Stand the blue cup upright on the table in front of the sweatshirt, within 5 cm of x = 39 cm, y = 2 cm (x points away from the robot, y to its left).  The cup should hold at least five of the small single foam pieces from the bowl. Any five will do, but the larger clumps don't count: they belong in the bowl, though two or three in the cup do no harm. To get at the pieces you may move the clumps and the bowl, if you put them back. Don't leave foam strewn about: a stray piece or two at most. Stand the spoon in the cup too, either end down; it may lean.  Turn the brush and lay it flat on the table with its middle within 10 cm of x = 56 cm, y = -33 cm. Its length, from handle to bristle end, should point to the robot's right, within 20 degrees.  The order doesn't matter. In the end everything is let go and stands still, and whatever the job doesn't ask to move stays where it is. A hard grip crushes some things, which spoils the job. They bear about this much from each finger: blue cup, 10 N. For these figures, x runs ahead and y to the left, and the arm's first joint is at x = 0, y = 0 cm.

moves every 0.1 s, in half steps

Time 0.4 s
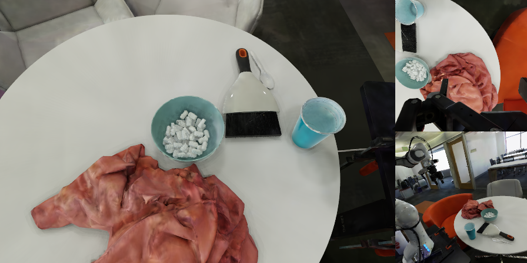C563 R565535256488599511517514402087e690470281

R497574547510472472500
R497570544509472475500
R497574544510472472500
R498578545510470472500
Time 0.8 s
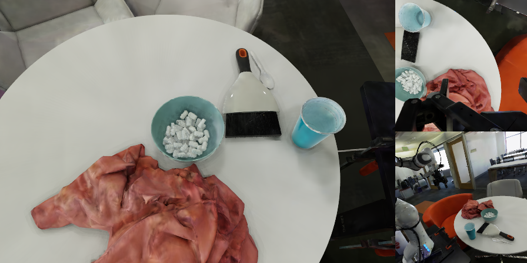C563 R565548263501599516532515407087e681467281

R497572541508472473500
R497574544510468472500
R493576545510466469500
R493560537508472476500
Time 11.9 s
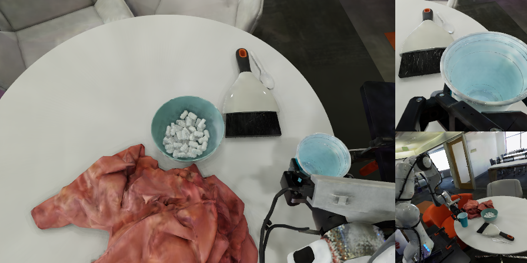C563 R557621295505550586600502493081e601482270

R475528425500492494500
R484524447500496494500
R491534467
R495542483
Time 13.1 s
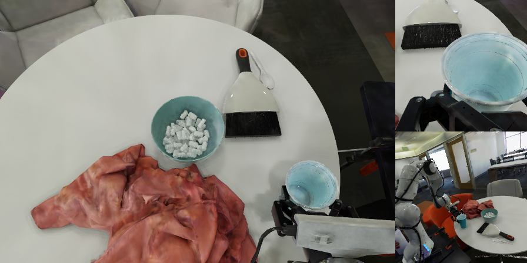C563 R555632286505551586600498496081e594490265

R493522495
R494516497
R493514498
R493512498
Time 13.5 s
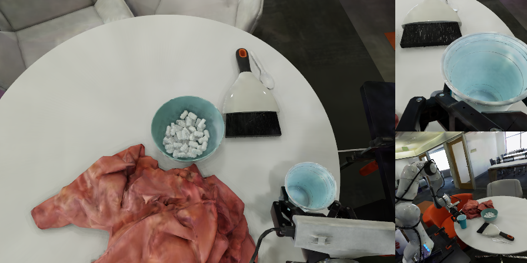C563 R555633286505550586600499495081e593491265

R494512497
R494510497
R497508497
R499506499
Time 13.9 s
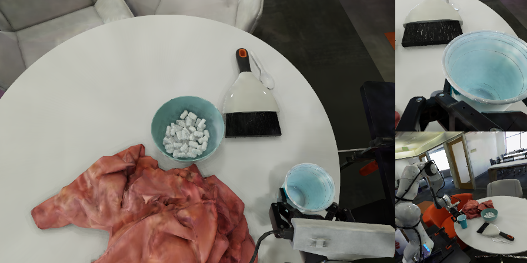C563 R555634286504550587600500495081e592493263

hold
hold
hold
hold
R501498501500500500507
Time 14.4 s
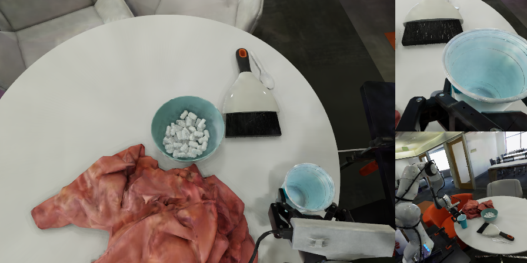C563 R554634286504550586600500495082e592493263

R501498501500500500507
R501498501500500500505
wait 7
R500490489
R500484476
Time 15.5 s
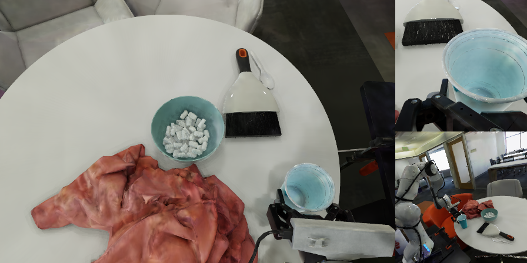C563 R554634286504550586600500495087e592493263

R499470452
R498456431
R493428422497504500500
R489408420492508500500
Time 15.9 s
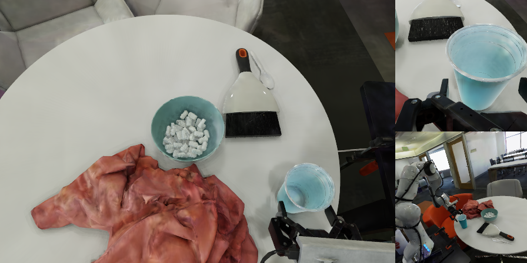C563 R553631279503551586600502496087e594491262

R476394462480514499500
R466386504469520502500
R457402545463522501460
R456426568459524500460
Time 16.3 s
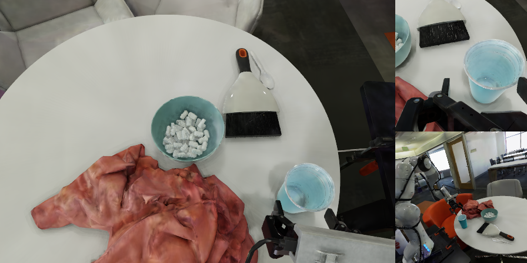C563 R546616276508562578599505486080e602481267

R468450568463520499460
R469472567466516499460
R465486559469514499460
R459494559469512499464
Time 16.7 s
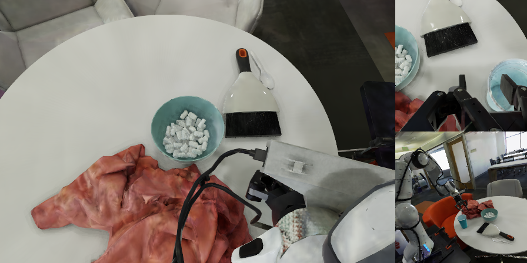C563 R539611288513574566597505475044e607476277

R454496562467514500473
R445496564465514500482
R439496564466514501491
R437496564466514504500
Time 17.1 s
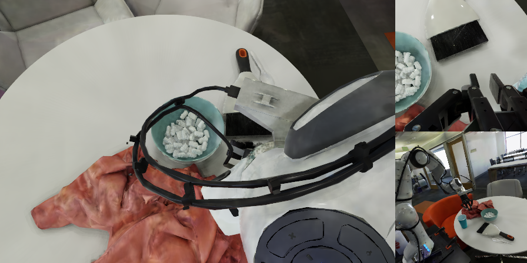C563 R531611299516583554594503467021e608476283

R435498563466514507500
R433502560467514509500
R431504561467514509500
R428508561468512510500
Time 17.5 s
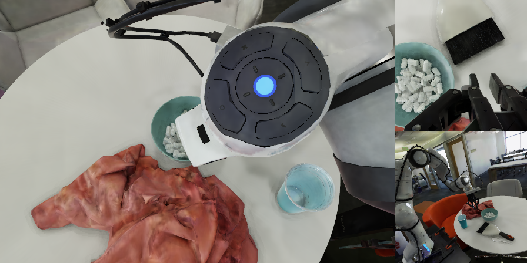C563 R524610309515590541591504459021e608476289

R427512562468512510500
R425522564468512510500
R424530562467512511500
R426534558470512512500
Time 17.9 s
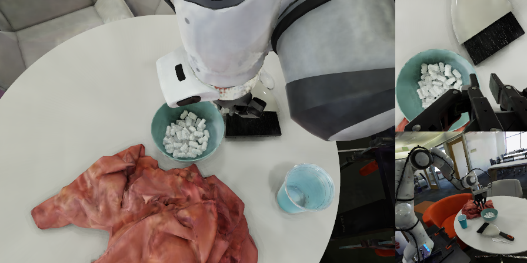C563 R514611321511596526586504450021e605479296

R427550554467514514500
R433560545467514514500
R442560532468512513500
R453562519473508509500
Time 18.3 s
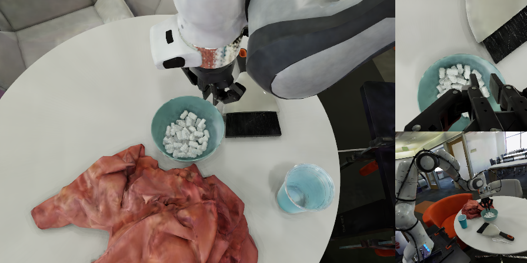C563 R508617330506599513581503441021e600485303

R459558508477504508500
R463552501481502506500
R468544497484500506500
R472536496486498505500
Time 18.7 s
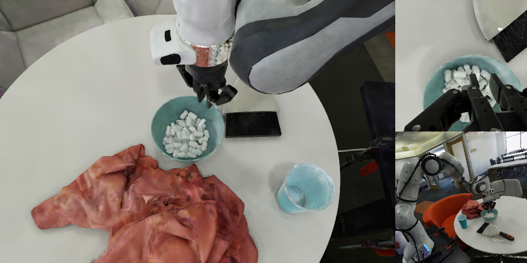C563 R505624332503600507579502439021e597489307

R475530496488498505500
R475526496488498505500
R476524498488498505500
R478524496487498504500
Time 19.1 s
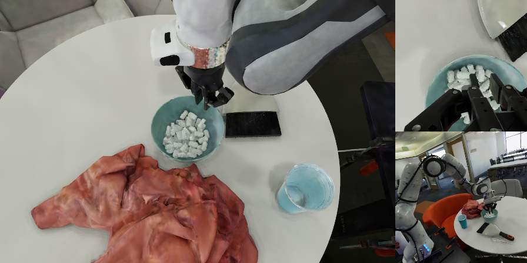C563 R504627332502600505578502438021e596491309

R479524498489498502500
R480520496490498504500
R480514494491496502500
R483510491491496502500
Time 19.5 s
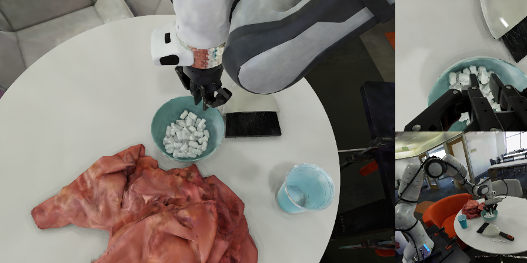C563 R503629333501600503577501437021e595493310

R483506491491496502500
R486506491493496501500
R486506491493496501500
R489506494493496501500
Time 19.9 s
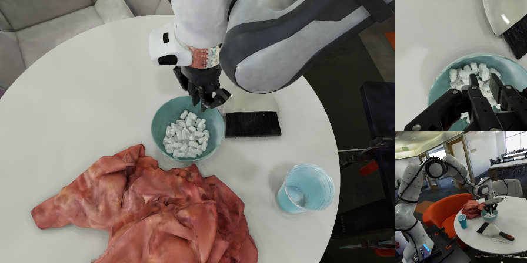C563 R502629332500600501578501437021e595494311

R493506495
R497504500
hold
hold
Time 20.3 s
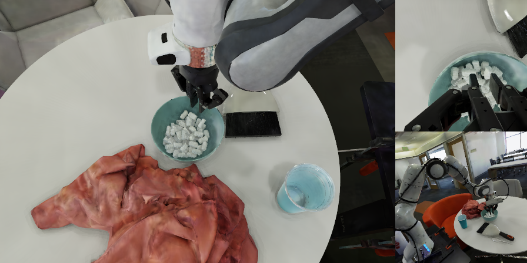C563 R501630332500600499579500438021e594495312

R503498497
R503496497
R504498499
R503498500
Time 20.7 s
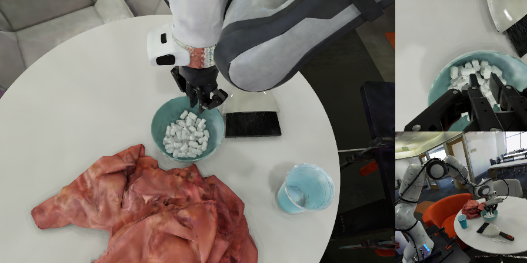C563 R501630332500600499579499438021e594495312

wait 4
R506514489503502500500
R512528481503504500500
R514540474503506500500
R512540475503506500500
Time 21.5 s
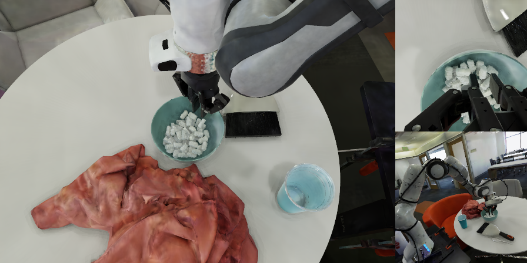C563 R502633330501600498579498438021e594495312

R508540485503506503500
R504536496504506504500
R501534501506506503500
R501528504506504503500
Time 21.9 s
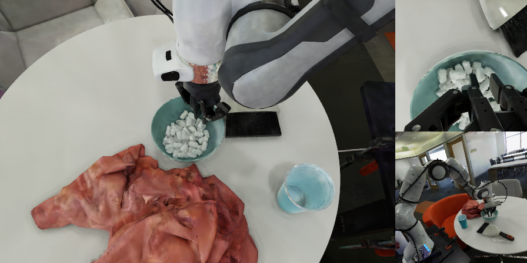C563 R503637328502600498578497438021e593497312

R499526501506504503500
R497524503506504503500
R496524504506504503500
R496524504506504503500
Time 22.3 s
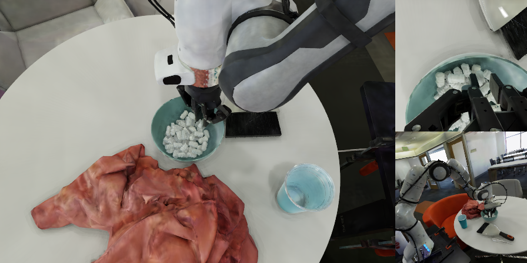C563 R504639328502600497578497437021e592498312

R493524504506504503500
R493520504506504503500
R490514504507504505500
R490512504507504505500
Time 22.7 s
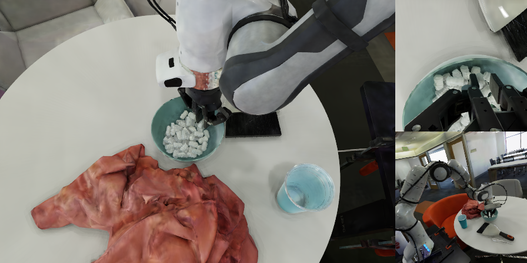C563 R504641328502600497578497437021e591499313

R491510505507504505500
R491510505506502503500
R493510507506502503500
R496508504506502503500
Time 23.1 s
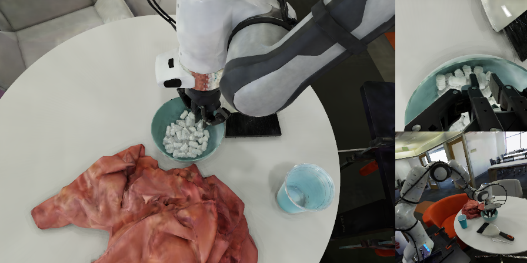C563 R503641328501600498577499437021e591499312

R497506503
hold
hold
hold
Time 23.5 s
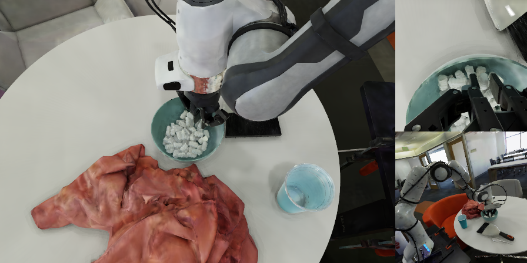C563 R503642328500600500577500436021e590500312

hold
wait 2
R501498499500500500478
R501498499499500499478
R501498499499500499481
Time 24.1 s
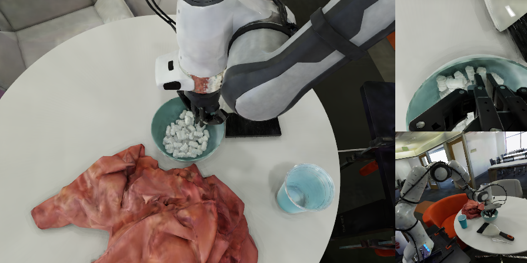C563 R503642329500600500577500436009e590500312

R501498499499500499490
R501498499499500499492
R501498499499500499492
R501498499499500499493
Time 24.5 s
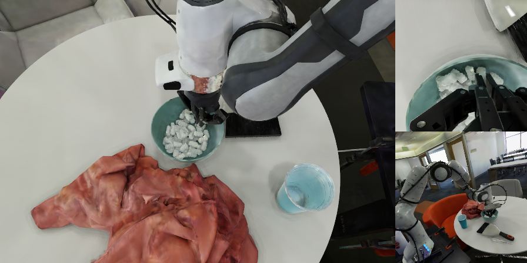C563 R503642329500600500577500436007e590500312

hold
hold
hold
hold
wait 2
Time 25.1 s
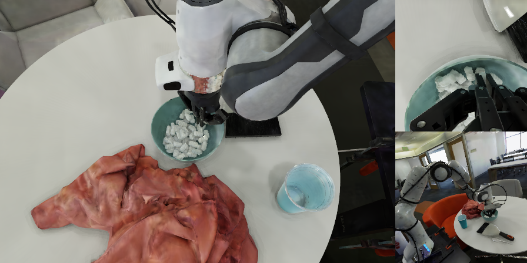C563 R503642328500600500577500436007e590500312

hold
hold
R497492494
R498486489
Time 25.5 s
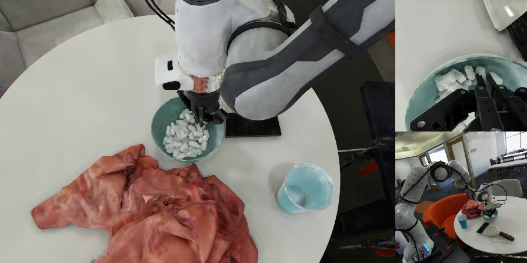C563 R503642328500600500577499436007e590500312

R498472486
R499462484
R492442494500504500493
R487428501
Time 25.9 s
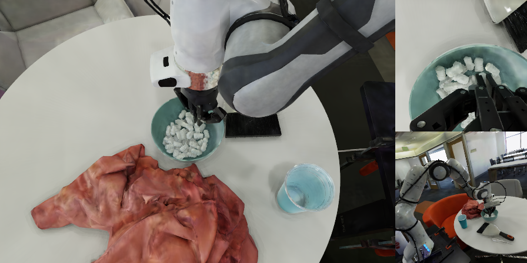C563 R501637327500600500577499437007e592498311

R471442516500510500493
R462462524500514500493
R458486528500516500493
R464504523500514500493
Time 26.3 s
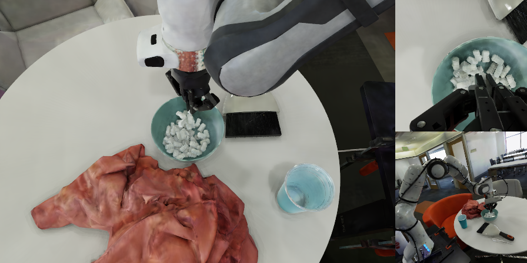C563 R497628330500600500574500433007e593496310

R468522519500512500493
R471534516500508500493
R474538513500508500493
R475538512500506500493
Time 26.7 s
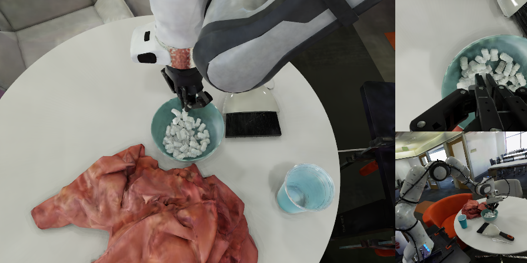C563 R494630332500600500572499430007e591499311

R477534510500506500493
R478532512501506501493
R478530512501506501493
R481526509
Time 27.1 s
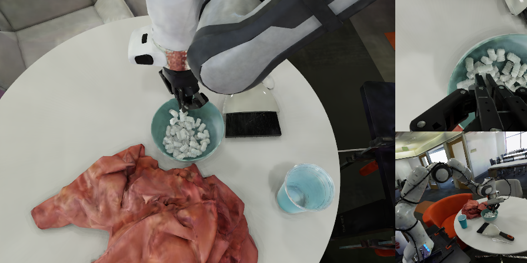C563 R493633333500600499571499429007e589502312

R484522506
R486518505
R489516502
R490516504
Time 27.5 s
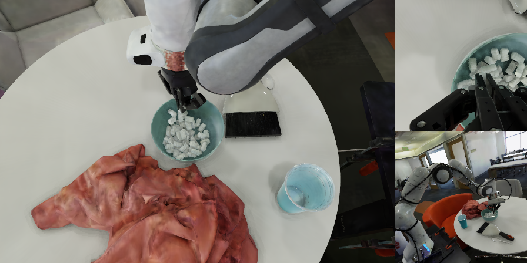C563 R492634333500600499570499429007e589503312

R491514502
R493510501
R494506500
R496502501
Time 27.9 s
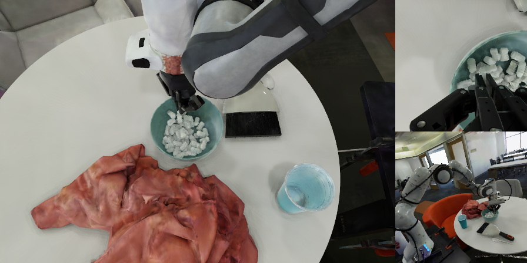C563 R491636333500600500569500428007e588504312

hold
hold
hold
hold
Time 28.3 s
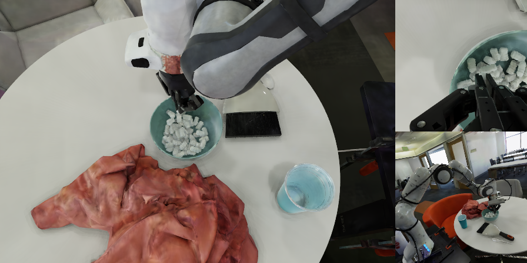C563 R491635334500600500569500428007e587504311

hold
hold
hold
R503500497500500500514
R503500497499500499512
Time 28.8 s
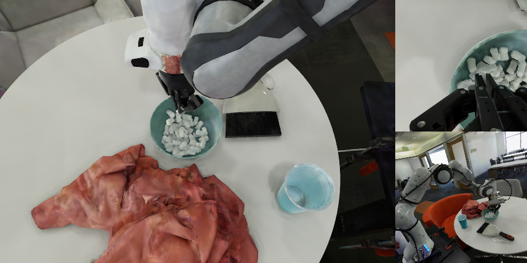C563 R490635334500600500569500428011e587504311

R503500497499500499511
hold
hold
hold
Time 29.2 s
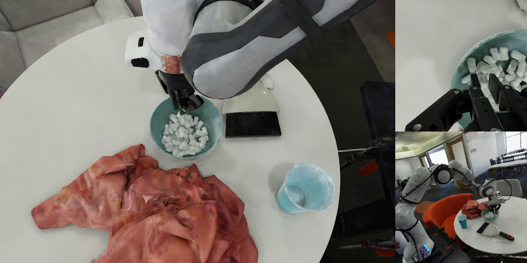C563 R490635334500600500569500428019e587504311

hold
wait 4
R502476496500492500500
R500452492500484500500
R502452487500470500500
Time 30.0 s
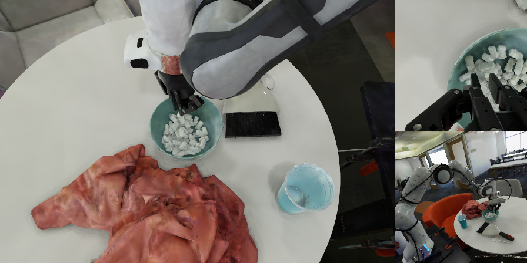C563 R490634332500600499571500430019e588504311

R505458487500458500500
R508472488501450499500
R512486489503444500500
R512492489503442500500
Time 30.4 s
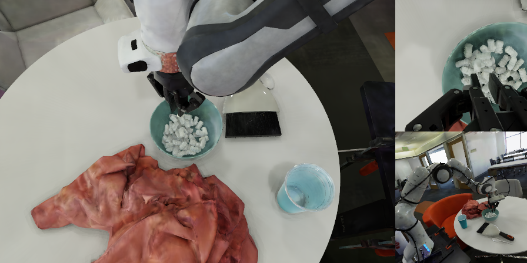C563 R489631329500600499585499447019e589502311

R513492488503442500500
R512492489503442500500
R512492489503442500500
R513492491503442500500
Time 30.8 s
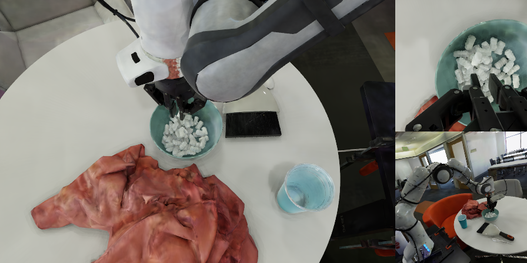C563 R489631326500600499596500471019e589502312

R512492492503442500500
R512492492503442500500
R510492490503442500500
R510492493503458500500
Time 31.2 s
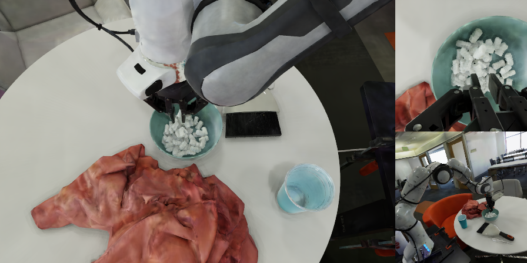C563 R490631324500600499600500496019e590502313

R510494493503460500500
R509494492503460500500
R509494492503462500500
R510494496501472501500
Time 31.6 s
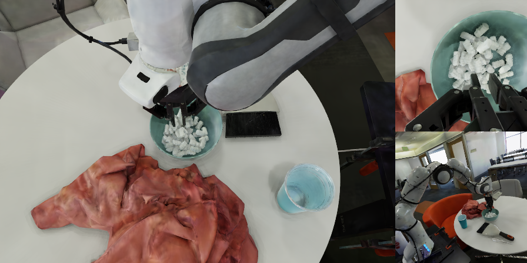C563 R490630322500600499599500512019e590502313

R508496500501482501500
R508496506503488500500
R507494507503490500500
R507494507503492500500
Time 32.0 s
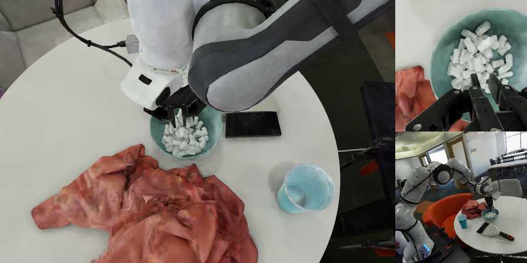C563 R490631321500600499599500516019e590502314

R507494507503492500500
R507494505501494501500
R506494503
R504494502
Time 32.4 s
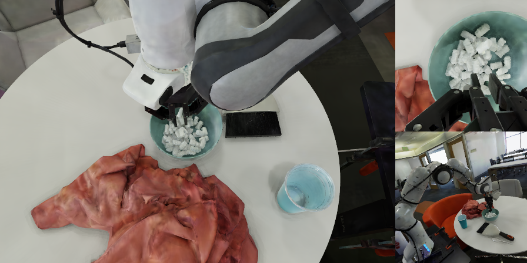C563 R491631322501600500598500519019e591502314

R503494500
hold
hold
hold
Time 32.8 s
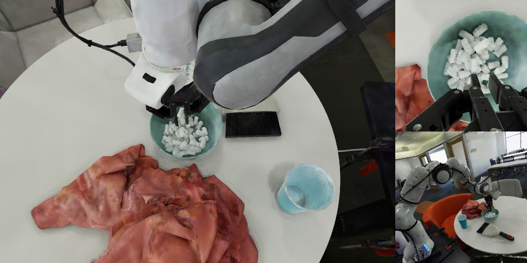C563 R491630322501600500598500519019e591501314

R497502500
R496504501
R497502503
R497502503
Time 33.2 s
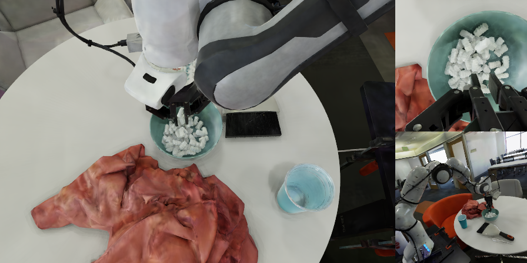C563 R491630322500600500598500519019e591500314

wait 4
R497524497500496500500
R496542496500492500500
R495556494500488500500
R495556494500488500500
R493550498501492499500
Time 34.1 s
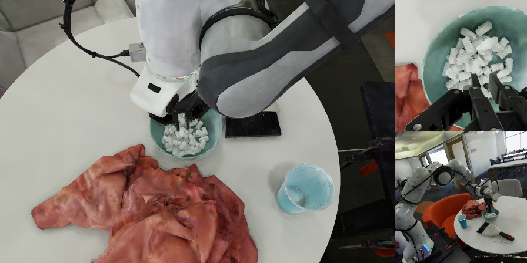C563 R492635321500600499597500523019e590503315

R490542501
R487534504
R484526504
R481524504
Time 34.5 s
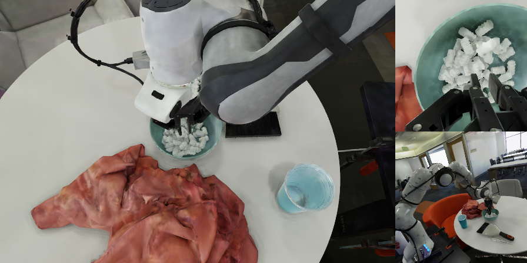C563 R493639321500600499597500524019e589505316

R481526504
R483526502
R483526502
R483526502
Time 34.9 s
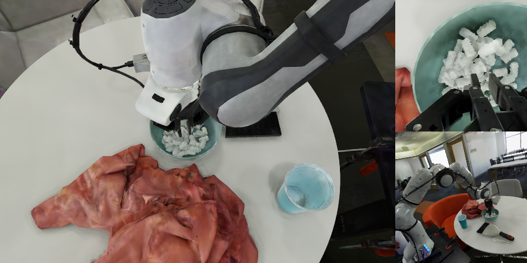C563 R493641321500600499597500524019e588507316

R484520504
R484516504
R484512504
R484510504
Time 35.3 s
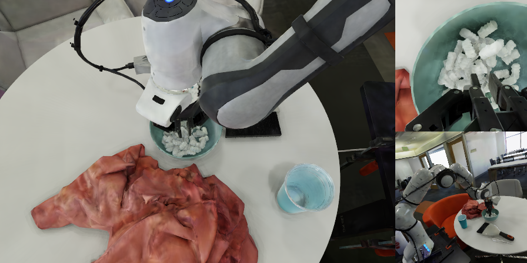C563 R493642321500600499597500524019e588507316

R484510504
R486510502
R490508501
R496504501
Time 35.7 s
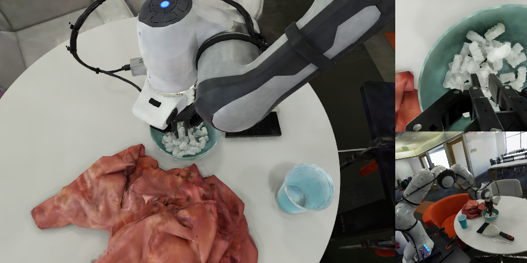C563 R490644321500600500597500525019e586509315

hold
hold
R504496502
R504496499
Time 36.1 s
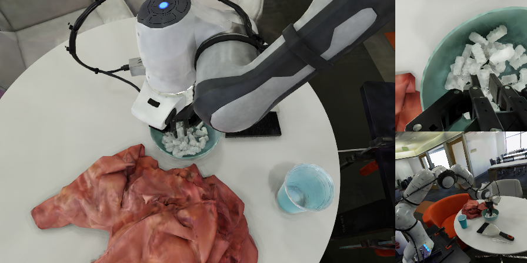C563 R490644322500600501597500524019e586510315

R504498499
R504498499
R504498499
R503496497
R501496499
R501496499
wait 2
